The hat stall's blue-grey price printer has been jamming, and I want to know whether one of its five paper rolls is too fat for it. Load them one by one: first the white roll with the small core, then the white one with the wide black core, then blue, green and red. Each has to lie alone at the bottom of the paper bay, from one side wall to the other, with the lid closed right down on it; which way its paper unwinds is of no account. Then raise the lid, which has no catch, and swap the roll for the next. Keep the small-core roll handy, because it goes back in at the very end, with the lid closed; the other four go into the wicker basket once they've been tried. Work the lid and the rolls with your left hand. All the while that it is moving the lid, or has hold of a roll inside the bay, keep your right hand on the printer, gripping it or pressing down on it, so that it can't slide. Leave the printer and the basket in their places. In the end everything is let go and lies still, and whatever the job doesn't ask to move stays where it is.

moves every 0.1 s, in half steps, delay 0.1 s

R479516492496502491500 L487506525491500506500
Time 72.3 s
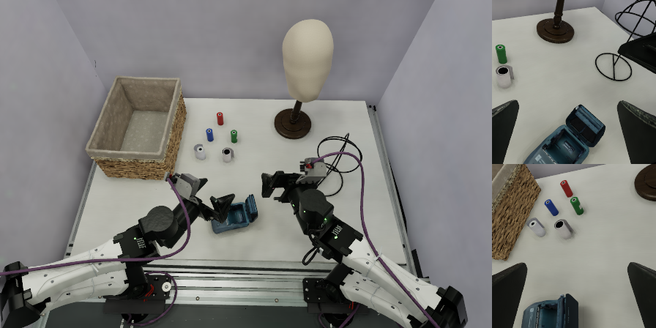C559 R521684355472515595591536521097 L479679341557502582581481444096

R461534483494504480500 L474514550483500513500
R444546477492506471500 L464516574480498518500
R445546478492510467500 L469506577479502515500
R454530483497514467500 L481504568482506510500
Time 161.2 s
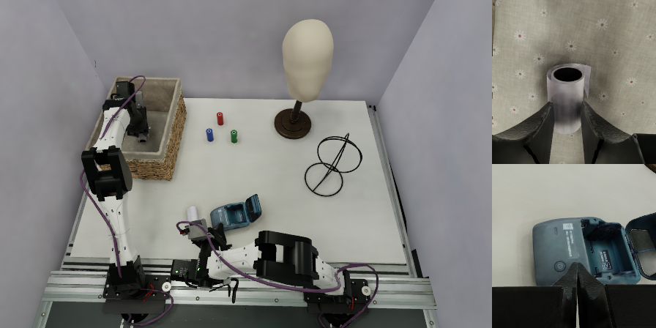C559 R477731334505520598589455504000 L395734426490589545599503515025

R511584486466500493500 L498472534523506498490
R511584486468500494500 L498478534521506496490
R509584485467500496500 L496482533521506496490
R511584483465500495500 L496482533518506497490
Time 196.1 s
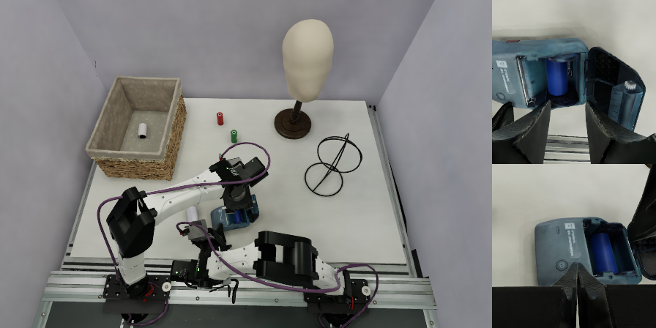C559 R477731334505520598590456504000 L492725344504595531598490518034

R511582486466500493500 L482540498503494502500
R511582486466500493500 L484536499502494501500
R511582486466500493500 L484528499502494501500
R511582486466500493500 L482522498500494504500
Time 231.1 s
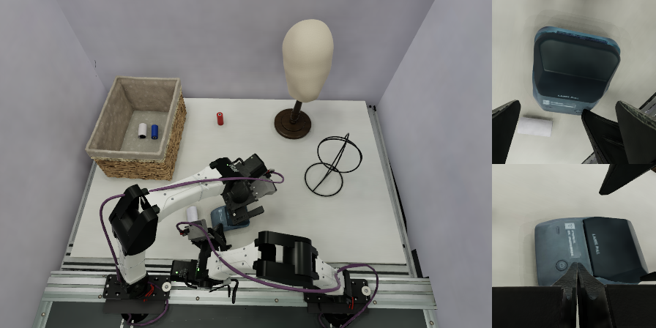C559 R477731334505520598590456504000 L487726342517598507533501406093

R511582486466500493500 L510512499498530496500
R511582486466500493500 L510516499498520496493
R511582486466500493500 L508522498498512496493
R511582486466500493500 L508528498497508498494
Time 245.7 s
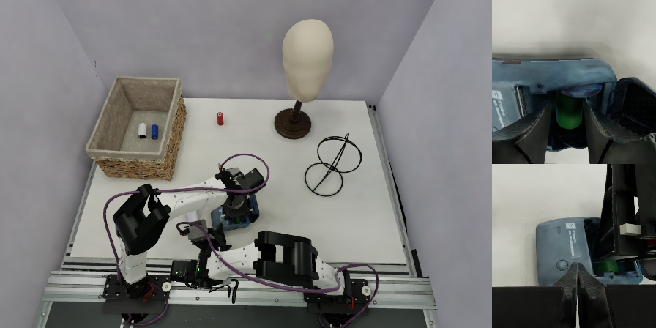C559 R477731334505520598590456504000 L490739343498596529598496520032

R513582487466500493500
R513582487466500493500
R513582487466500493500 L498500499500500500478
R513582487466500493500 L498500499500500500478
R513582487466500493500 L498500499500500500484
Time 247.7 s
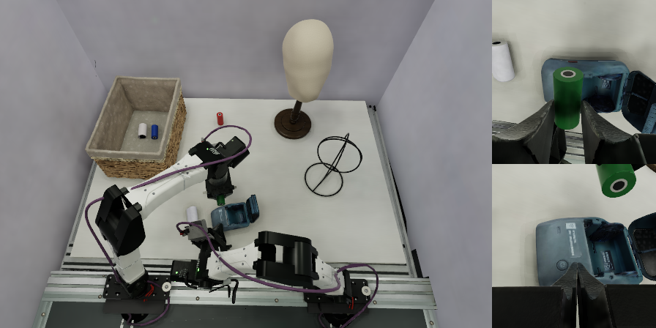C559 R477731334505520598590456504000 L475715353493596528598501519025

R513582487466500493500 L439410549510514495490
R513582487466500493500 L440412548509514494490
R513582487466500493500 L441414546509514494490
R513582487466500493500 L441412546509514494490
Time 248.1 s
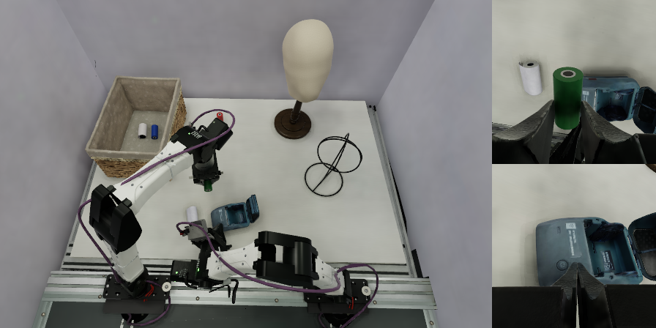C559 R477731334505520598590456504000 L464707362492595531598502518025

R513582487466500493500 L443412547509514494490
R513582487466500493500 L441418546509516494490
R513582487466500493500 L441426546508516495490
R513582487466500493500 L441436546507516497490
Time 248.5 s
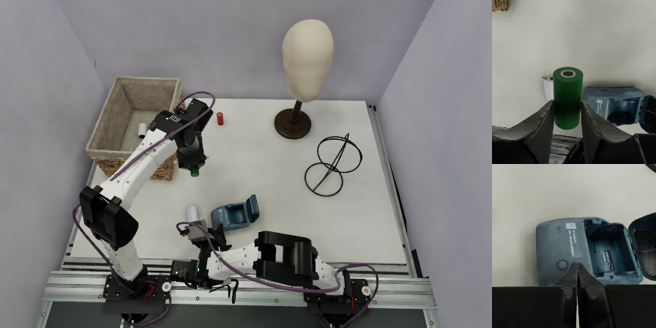C559 R477731334505520598590456504000 L455698370494593535599501516025

R513582487466500493500 L443442547504516498490
R513582487466500493500 L443446550504516498490
R513582487466500493500 L442452549504516498490
R513582487466500493500 L438454547504516498490
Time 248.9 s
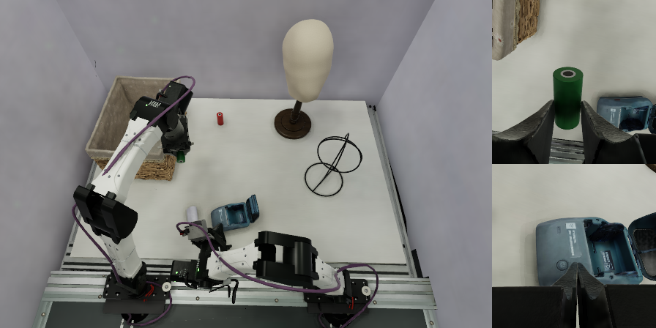C559 R477731334505520598590456504000 L444690379494592538599501514025

R513582487466500493500 L437458546505516496490
R513582487466500493500 L436460547505518496490
R513582487466500493500 L435470549505518496490
R513582487466500493500 L435476549505518496490
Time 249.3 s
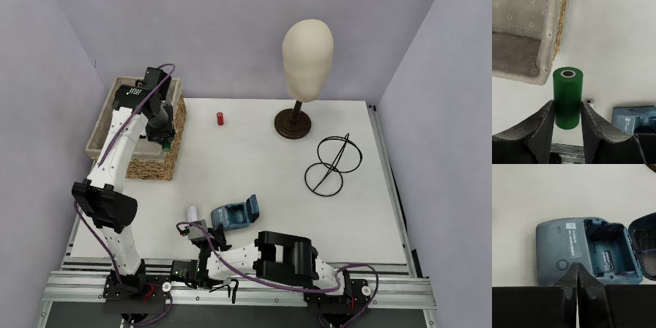C559 R477731334505520598590456504000 L432687387494592540599502512025

R513582487466500493500 L434488546505518496490
R513582487466500493500 L434494546505518496490
R513582487466500493500 L437504546505518496490
R513582487466500493500 L439508549506518494490
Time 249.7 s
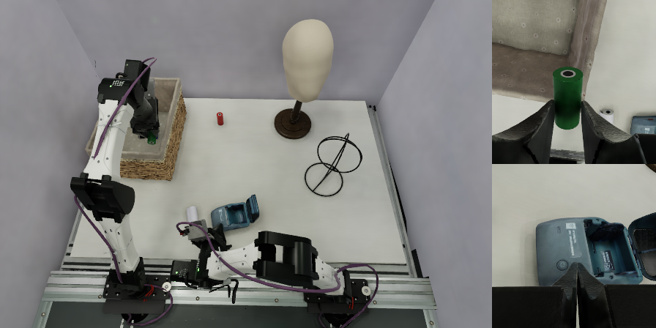C559 R477731334505520598590456504000 L421688393494592539599503510025

R513582487466500493500 L442516549506518494490
R513582487466500493500 L443520554509518494490
R513582487466500493500 L445524555510516495490
R513582487466500493500 L446528556510516495490
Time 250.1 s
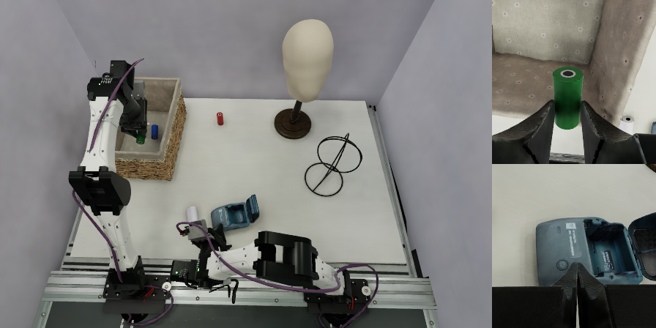C559 R477731334505520598590456504000 L410695397495594534600503507025

R513582487466500493500 L449536556510516495490
R513582487466500493500 L453544553509516494490
R513582487466500493500 L457554551506516494490
R513582487466500493500 L460560546503516495490
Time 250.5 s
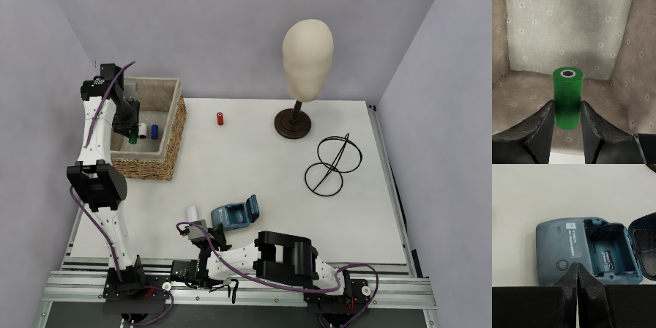C559 R477731334505520598590456504000 L400704403496594533600503504025

R513582487466500493500 L467568543501516494490
R513582487466500493500 L472574537499514494490
R513582487466500493500 L480576532500514493490
R513582487466500493500 L488570528501512494490
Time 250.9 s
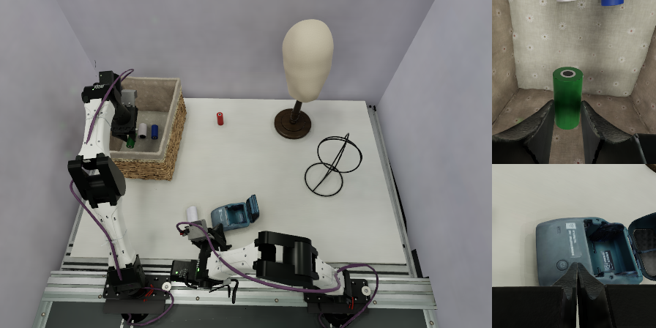C559 R477731334505520598590456504000 L395717406497596528600503500025

R513582487466500493500 L494550525504512493490
R513582487466500493500 L499538525509510494490
R513582487466500493500 L499528528511508493490
R513582487466500493500 L500528523511506493490
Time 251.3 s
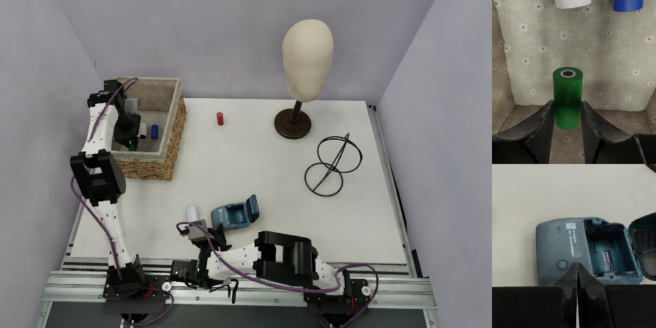C559 R477731334505520598590456504000 L394726406498597524600503498025

R513582487466500493500 L500518523511506493490
R513582487466500493500 L500510523513506494490
R513582487466500493500 L501502524513506494490
R513582487466500493500 L501502522513506494490
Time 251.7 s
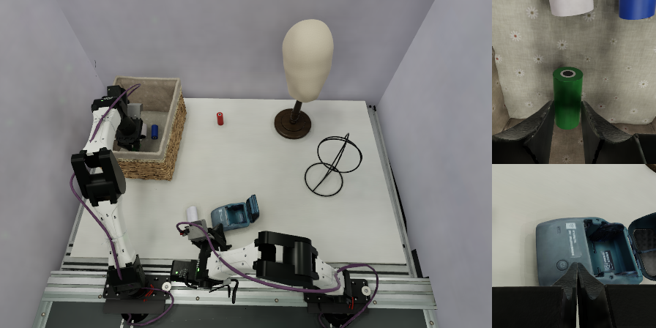C559 R477731334505520598590456504000 L394731406498597524600503498025

R513582487466500493500 L501500522513504494490
R513582487466500493500 L501500522513504494490
R513582487466500493500 L502494520513504494490
R513582487466500493500 L501486522513504494490
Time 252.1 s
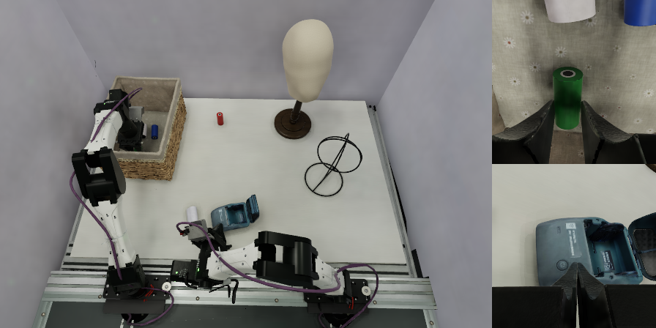C559 R477731334505520598590456504000 L394735406498597524600503497025

R513582487466500493500 L501486522513504494490
R513582487466500493500 L501484522513504494490
R513582487466500493500 L502484520513504494490
R513582487466500493500 L502484520511504493490
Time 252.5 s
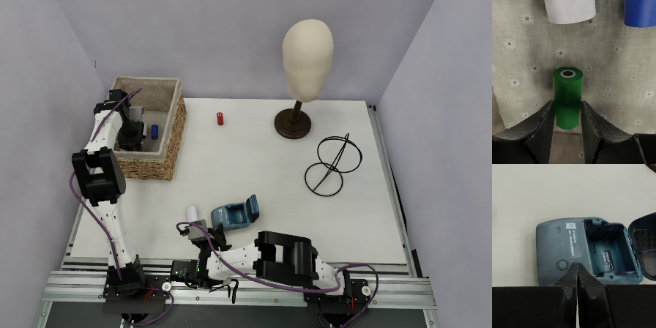C559 R477731334505520598590456504000 L394735406498597524600503498025

R513582487466500493500 L502484520511504493490
R513582487466500493500 L502484520511504493490
R513582487466500493500 L500484519510504495490
R513582487466500493500 L502486513507504497490
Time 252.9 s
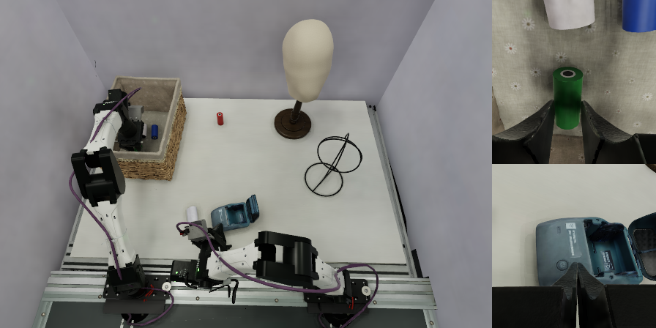C559 R477731334505520598590456504000 L394735408500596527600501497025

R513582487466500493500 L501488506506504499490
R513582487466500493500 L502488504
R513582487466500493500 L501488503
R513582487466500493500 L500488500
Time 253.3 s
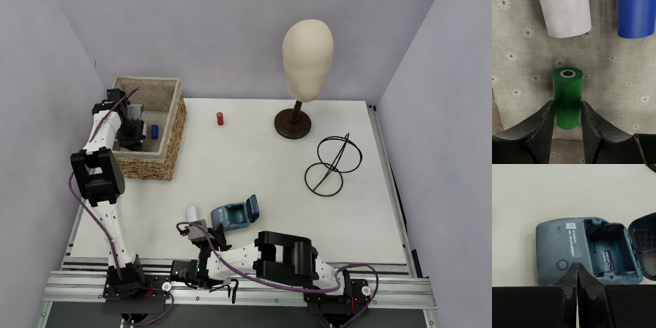C559 R477731334505520598590456504000 L394735409501596529600500495025

R513582487466500493500 L501488498
R513582487466500493500 L499490497
R513582487466500493500 L499490497
R513582487466500493500 L499490497
R513582487466500493500 L499492497
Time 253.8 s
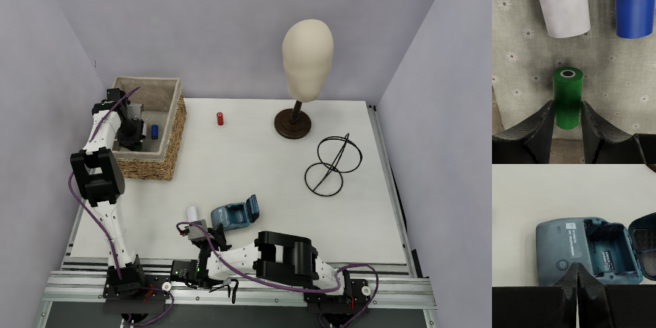C559 R477731334505520598590456504000 L394734409501595530600500495025

R513582487466500493500
R513582487466500493500 L499504497
R513582487466500493500 L499506497
R513582487466500493500 L499506497
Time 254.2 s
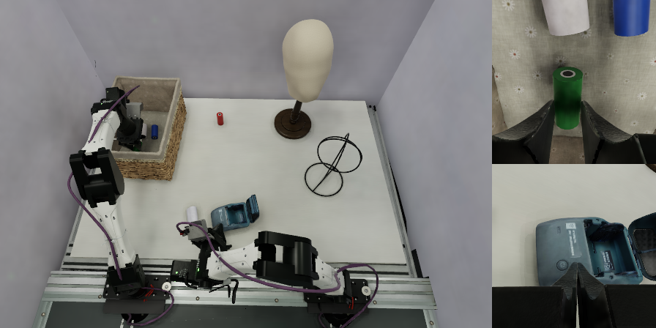C559 R477731334505520598590456504000 L394733409501595530600500495025

R513582487466500493500 L499506497
R513582487466500493500 L499504497
R513582487466500493500 L499506497
R513582487466500493500 L499504497
R513582487466500493500 L499504497
R513582487466500493500 L500504500497500501514
R513582487466500493500
R513582487466500493500 L500502500497500501514
R513582487466500493500
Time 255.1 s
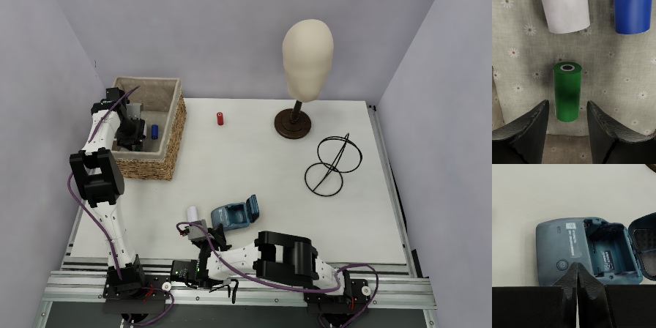C559 R477731334505520598590456504000 L394733408501596529600500495038

R513582487466500493500 L500496504
R513582487466500493500 L500490507
R513582487466500493500 L500458507
R513582487466500493500 L501434503501500498500
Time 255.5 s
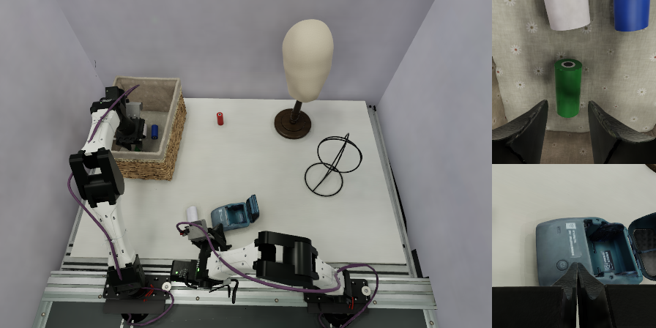C559 R477731334505520598590456504000 L394730408501595530600501495039

R513582487466500493500 L513402506512502496500
R513582487466500493500 L523388505522506495500
R513582487466500493500 L548386506529508492500
R513582487466500493500 L571360518540510492500
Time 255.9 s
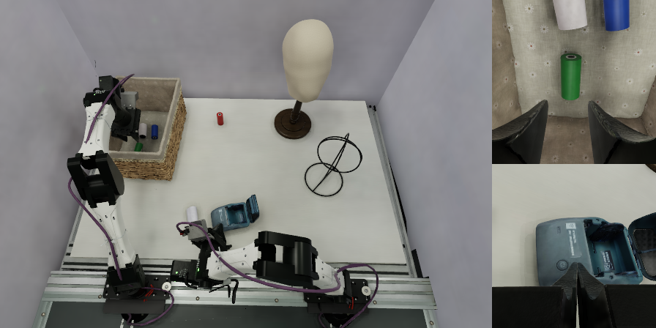C559 R477731334505520598590456504000 L394717410501593536600501495039

R513582487466500493500 L592352533549510493500
R513582487466500493500 L614360544551512494500
R513582487466500493500 L614390552546508493500
R513582487466500493500 L602418551542506493500
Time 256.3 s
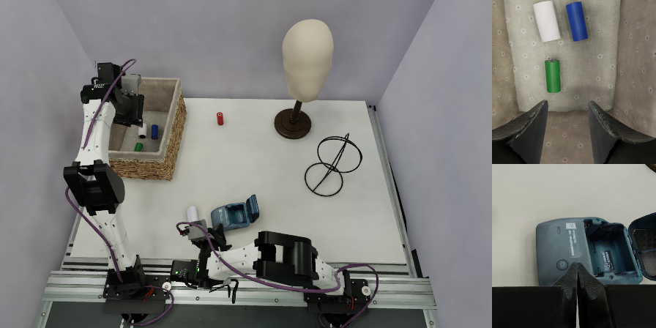C559 R477731334505520598590456504000 L405699413503585553599503490039

R513582487466500493500 L586436551537500493506
R513582487466500493500 L579438551538498495506
R513582487466500493500 L576442549540496496508
R513582487466500493500 L580446549540496496500
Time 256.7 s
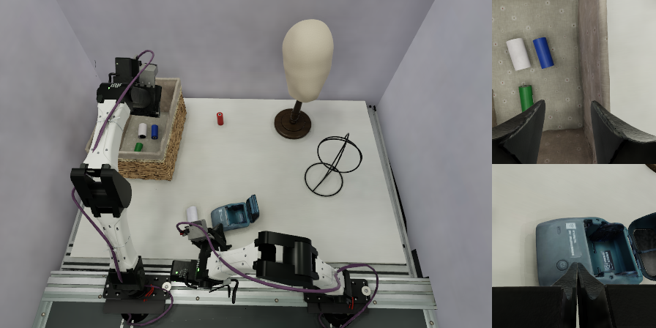C559 R477731334505520598590456504000 L420692418507577564599502486045

R513582487466500493500 L587456549540498496506
R513582487466500493500 L590460553543498496500
R513582487466500493500 L584472554543498496506
R513582487466500493500 L581480555544498494500
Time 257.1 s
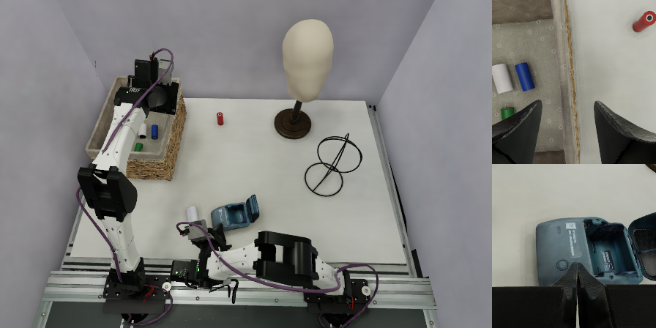C559 R477731334505520598590456504000 L434691423508568573599505484052

R513582487466500493500 L577486557545498492506
R513582487466500493500 L575490558545498492500
R513582487466500493500 L571496556546500491505
R513582487466500493500 L570498555544500490500
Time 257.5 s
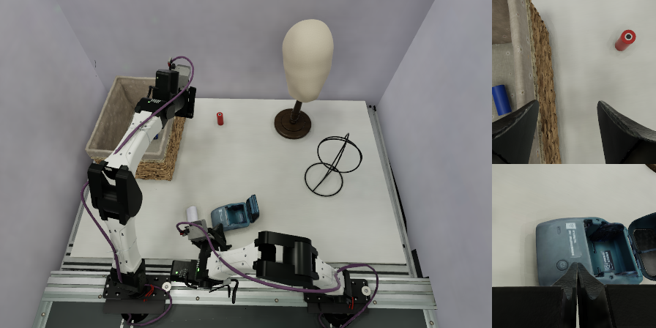C559 R477731334505520598590456504000 L444697427510561579598507483057

R513582487466500493500 L565510554542502489505
R513582487466500493500 L563514553542502489500
R513582487466500493500 L562530552539504486505
R513582487466500493500 L560550551536504487500
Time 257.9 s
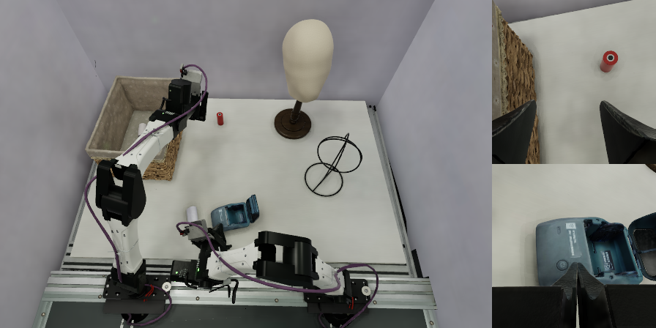C559 R477731334505520598590456504000 L454702432513547587598507481063

R513582487466500493500 L559568548532506487500
R513582487466500493500 L554576545529508487500
R513582487466500493500 L542552535523506489500
R513582487466500493500 L539538531525508487500
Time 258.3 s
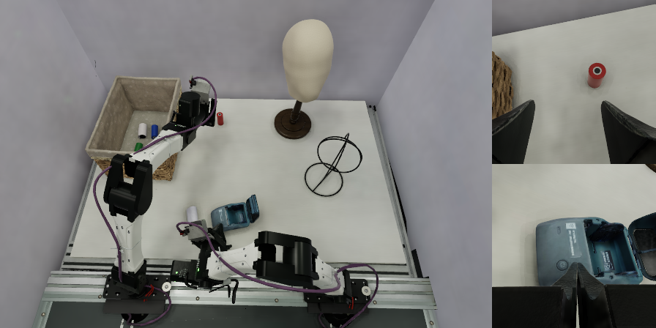C559 R477731334505520598590456504000 L460712436517540590598506479064

R513582487466500493500 L539526529526510488500
R513582487466500493500 L541528525525512487500
R513582487466500493500 L538536519518512490500
R513582487466500493500 L537538513515514491500
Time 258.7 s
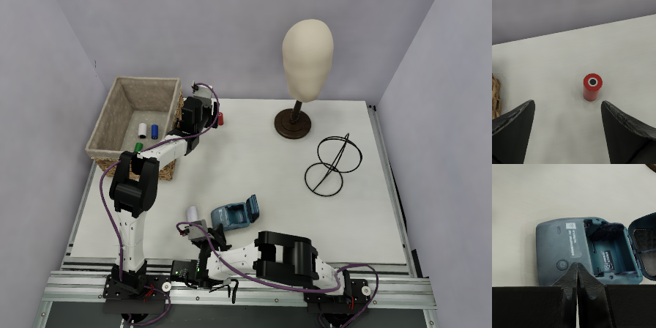C559 R477731334505520598590456504000 L462718440520531593597505477064

R513582487466500493500 L536530510515514491500
R513582487466500493500 L534524509516514489500
R513582487466500493500 L532524508515514491500
R513582487466500493500 L530526505514514490500
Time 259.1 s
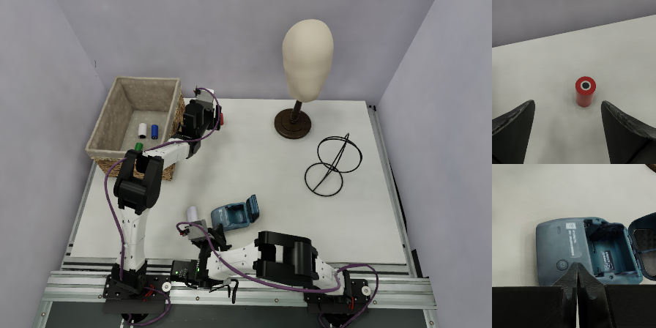C559 R477731334505520598590456504000 L465720441524526593596503474064

R513582487466500493500 L528528503512514491500
R513582487466500493500 L528528503512514491500
R513582487466500493500 L526524504510512492500
R513582487466500493500 L522520502509510494500
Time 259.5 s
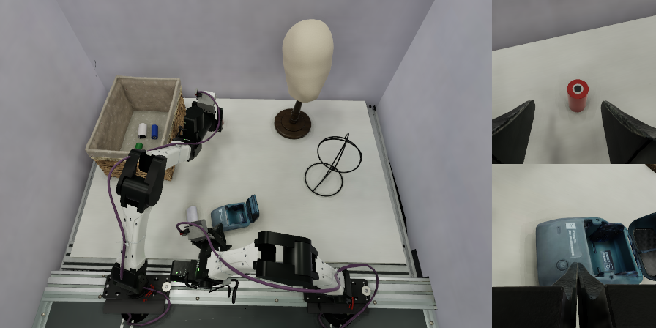C559 R477731334505520598590456504000 L467722442529522593595502470064

R513582487466500493500 L517516499506508494500
R513582487466500493500 L515512498505508496500
R513582487466500493500 L515514498505506496500
R513582487466500493500 L514516497505506496500
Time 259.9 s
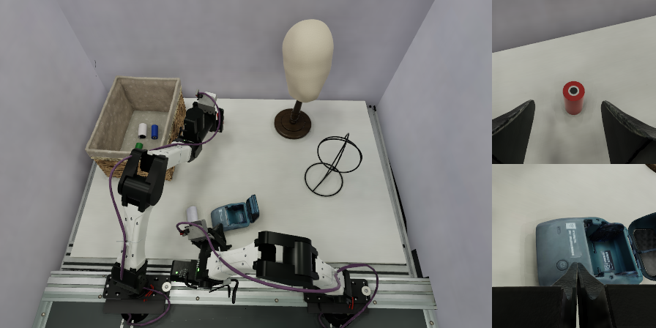C559 R477731334505520598590456504000 L468722442531521593595501468064

R513582487466500493500 L511516497504504498500
R513582487466500493500 L507514497
R513582487466500493500 L504502500
R513582487466500493500 L502492501
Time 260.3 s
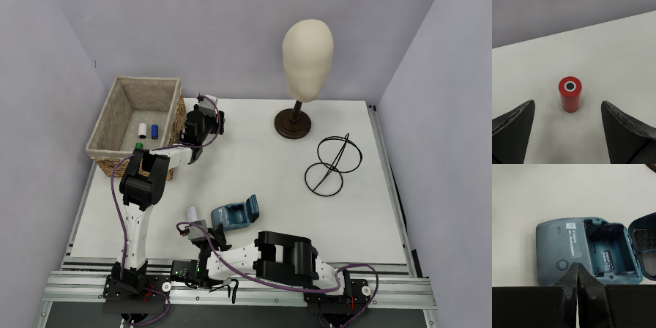C559 R477731334505520598590456504000 L469726442532520592594501467064

R513582487466500493500 L502490501
R513582487466500493500 L500494500
R513582487466500493500
R513582487466500493500
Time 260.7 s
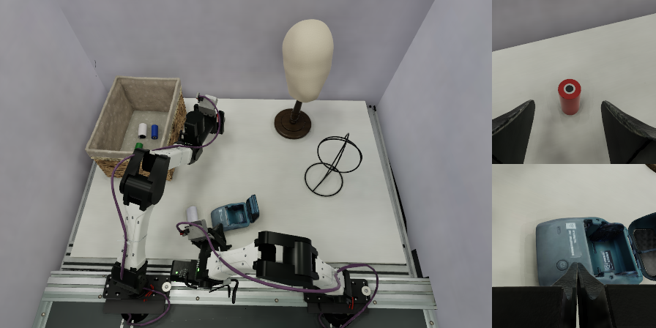C559 R477731334505520598590456504000 L469725442532519593594501467064

R513582487466500493500
R513582487466500493500 L504524509
R513582487466500493500 L507544516
R513582487466500493500 L508548517
R513582487466500493500 L510550522
R513582487466500493500 L513526529
R513582487466500493500 L516502536509500496500
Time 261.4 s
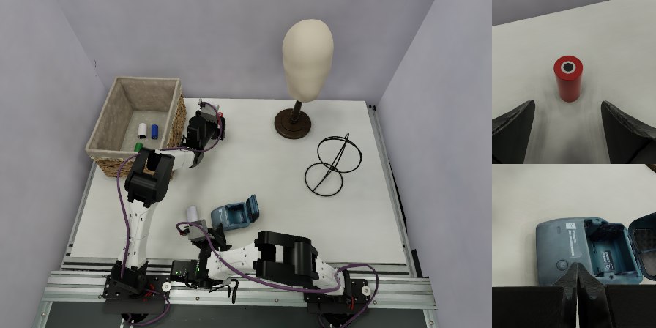C559 R477731334505520598590456504000 L469737443532524592594501467064

R513582487466500493500 L513490532509500496500
R513582487466500493500 L511492528509500496500
R513582487466500493500 L510494525507500497500
R513582487466500493500 L509496527507500497500
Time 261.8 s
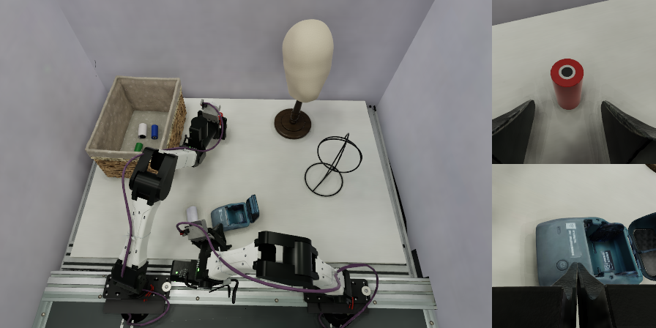C559 R477731334505520598590456504000 L470739446532522592594501467064

R513582487466500493500 L510498525
R513582487466500493500 L510498525
R513582487466500493500 L510498525
R513582487466500493500 L509494520
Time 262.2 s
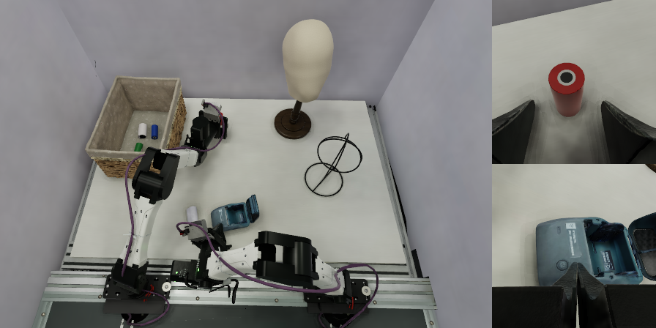C559 R477731334505520598590456504000 L471740448532521592594501467064

R513582487466500493500 L507492516
R513582487466500493500 L505490510
R513582487466500493500 L505488510
R513582487466500493500 L505488510
R513582487466500493500 L505488510
R513582487466500493500 L505488510
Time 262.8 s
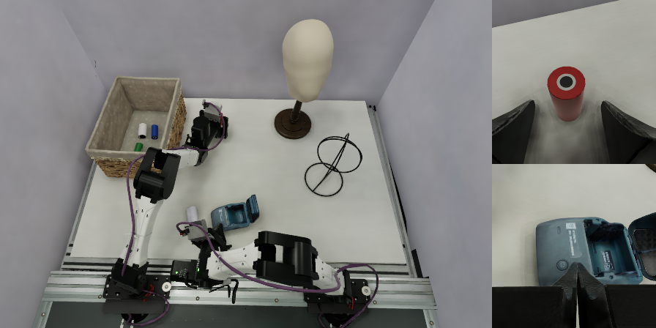C559 R477731334505520598590456504000 L472740449532520592594501467064

R513582487466500493500 L503494507
R513582487466500493500
R513582487466500493500 L500504500
R513582487466500493500 L501506498
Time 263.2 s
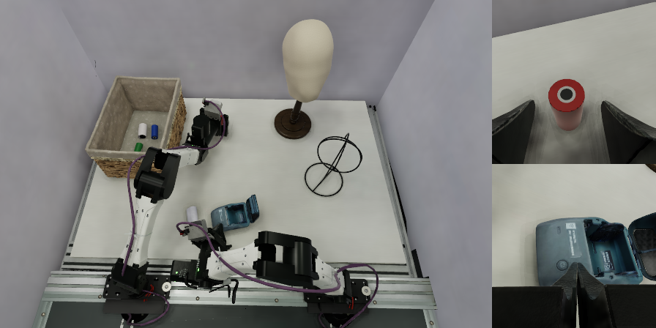C559 R477731334505520598590456504000 L472739450533519593594501467064

R513582487466500493500
R513582487466500493500
R513582487466500493500
R513582487466500493500
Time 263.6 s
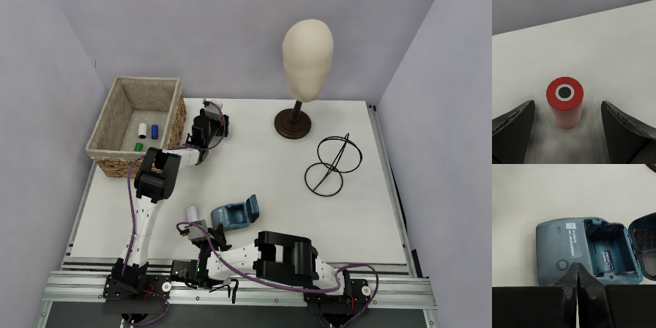C559 R477731334505520598590456504000 L472739450533519593594501467064

R513582487466500493500
R513582487466500493500
R513582487466500493500 L497500501500500500460
R513582487466500493500 L497500501500500500460
R513582487466500493500 L497500501500500500460
R513582487466500493500 L497500501500500500483
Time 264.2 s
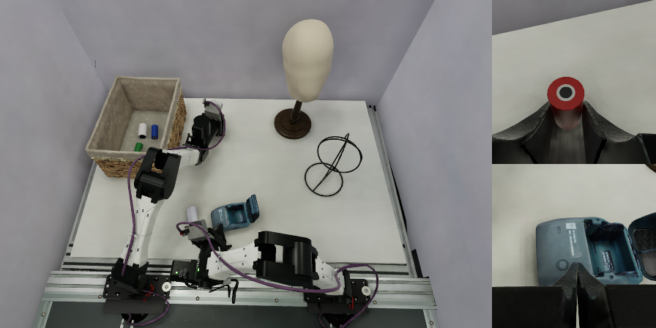C559 R477731334505520598590456504000 L472739450533519593594501467026

R513582487466500493500 L498500499500500500485
R513582487466500493500 L500500500500500500485
R513582487466500493500 L500500500500500500485
R513582487466500493500 L500462500
R513582487466500493500 L500422500
R513582487466500493500 L499410483485502498490
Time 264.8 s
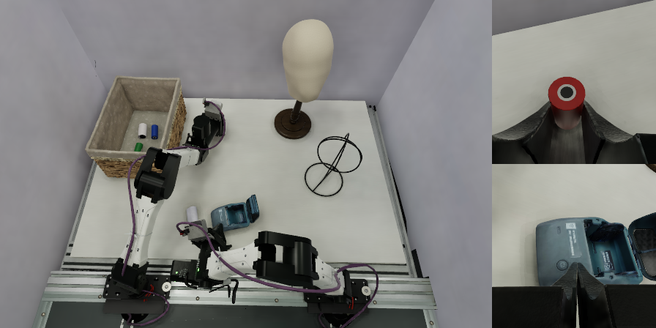C559 R477731334505520598590456504000 L472739450533519593594500467026

R513582487466500493500 L498396468474504496490
R513582487466500493500 L500392443468504492490
R513582487466500493500 L502398424466504491490
R513582487466500493500 L499422406465502492490
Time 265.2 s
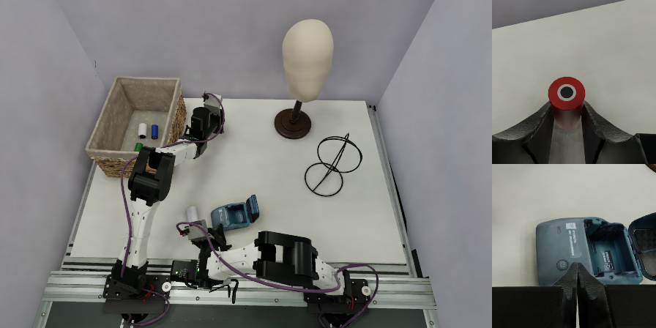C559 R477731334505520598590456504000 L472732446534531589594495466026

R513582487466500493500 L496456392461502495490
R513582487466500493500 L498482386458500495490
R513582487466500493500 L503492382457500497490
R513582487466500493500 L507488382460500496490
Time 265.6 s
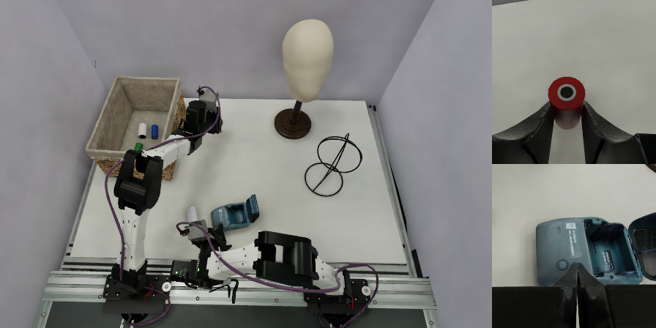C559 R477731334505520598590456504000 L472725433535544583594487468026

R513582487466500493500 L509480383462498497490
R513582487466500493500 L508474385463496496490
R513582487466500493500 L508474385462496497490
R513582487466500493500 L507480382461494499490
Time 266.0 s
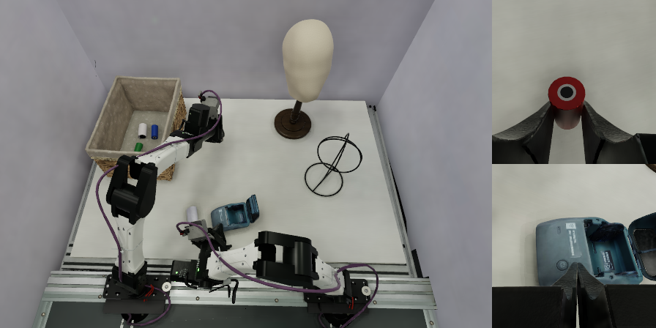C559 R477731334505520598590456504000 L474723417535560572594479472026

R513582487466500493500 L508486380458494500490
R513582487466500493500 L509492379458492500490
R513582487466500493500 L507492378455490500490
R513582487466500493500 L508490380457490502490
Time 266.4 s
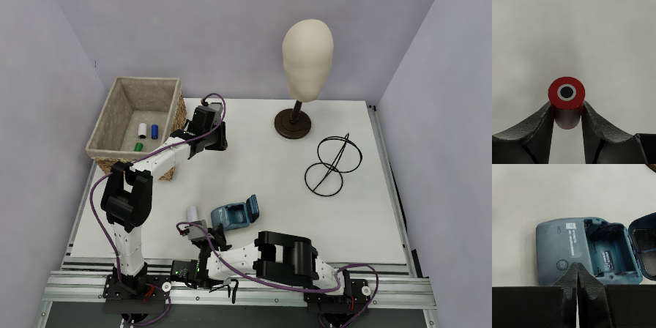C559 R477731334505520598590456504000 L478723404535571562594474477026

R513582487466500493500 L508486380457488502490
R513582487466500493500 L508476385458488503490
R513582487466500493500 L511466387461488502490
R513582487466500493500 L512458392465490500490
